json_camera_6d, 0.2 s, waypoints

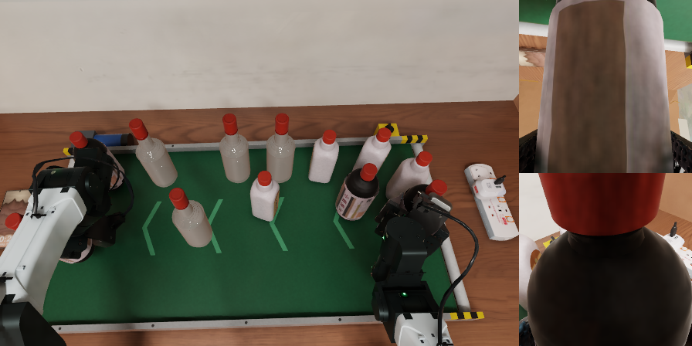R 320 71 695, 54 -54 65, 82 50 -27, 75. L -417 130 696, -70 42 58, 16 88 -45, 75. Camera 843, -2 -48 -88
{"right": {"position": [0.320, 0.071, 0.695], "rotation": [0.178, -0.675, -0.716, 0.824, 0.501, -0.267], "gripper": 0.075}, "left": {"position": [-0.417, 0.130, 0.696], "rotation": [0.698, 0.229, 0.679, 0.155, 0.877, -0.455], "gripper": 0.075}}

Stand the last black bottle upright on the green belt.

{"right": {"position": [0.328, 0.078, 0.705], "rotation": [0.164, -0.670, -0.724, 0.804, 0.516, -0.296], "gripper": 0.035}, "left": {"position": [-0.428, 0.136, 0.705], "rotation": [0.642, 0.262, 0.720, 0.148, 0.880, -0.452], "gripper": 0.034}}
